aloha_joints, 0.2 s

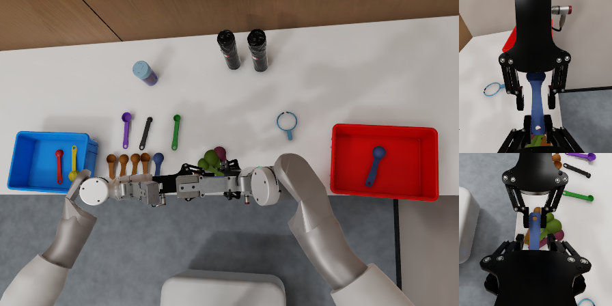R joints 74 35 -82 -72 23 17 57, 518 -75 129, 12 53 -84, 98 7 19, 36. L joints -47 19 51 -50 -24 -13 -56, 516 -44 121, 12 -94 -33, -98 -6 -18, 18. Camera 447 -216 861, 18 17 -97, 1 -99 -17
[-0.818, 0.327, 0.897, -0.876, -0.424, -0.220, -0.985, 0.24, 1.288, 0.609, -1.428, -1.262, 0.399, 0.299, 0.989, 0.50]

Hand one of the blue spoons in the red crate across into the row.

[-0.818, 0.329, 0.896, -0.876, -0.425, -0.222, -0.987, 0.00, 1.292, 0.614, -1.426, -1.272, 0.400, 0.305, 0.992, 0.50]
